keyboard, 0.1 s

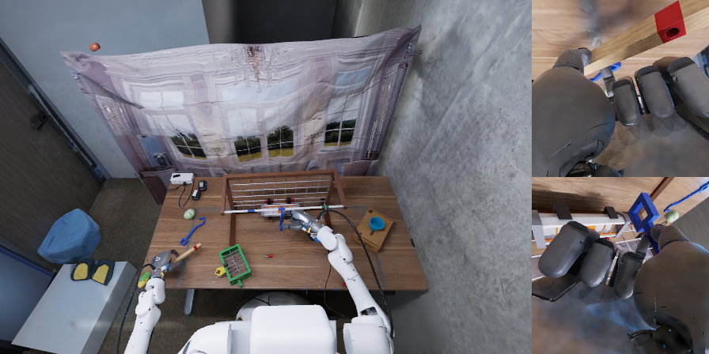R 49 1134 629, -71 70 -2, 2 -2 -100, 7, tips -43 -158 226, -45 -173 228, -17 -147 130, 6 -146 128, 25 -145 122. L -481 1283 511, 15 96 22, -64 -7 76, 16, tips -75 152 217, -76 177 217, -37 148 124, -17 150 124, 3 154 118. Camera 1346, -2 77 63, 100 3 0

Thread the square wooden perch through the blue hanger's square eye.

R> x7 L> d10 r3 w3 e1 x16
